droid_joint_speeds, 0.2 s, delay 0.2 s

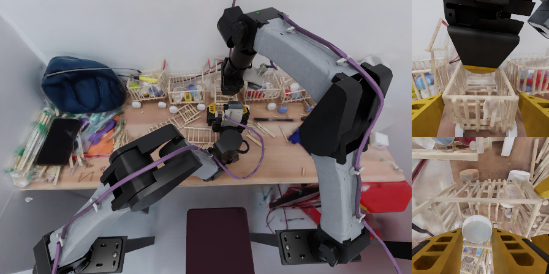R joints 25 136 131 -70 0 117, 476 -90 104, 24 11 -96, -97 5 -24, 28. L joints -58 147 80 74 -55 6, 415 -89 75, 100 -4 7, -4 -100 0, 80. Camera 48 9 540, 47 -4 -88, -3 -100 3

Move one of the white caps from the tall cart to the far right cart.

[-0.01, 0.02, 0.02, -0.01, 0.00, -0.01, 0.75, 0.00, 0.00, 0.00, 0.00, 0.00, 0.00, 0.18]
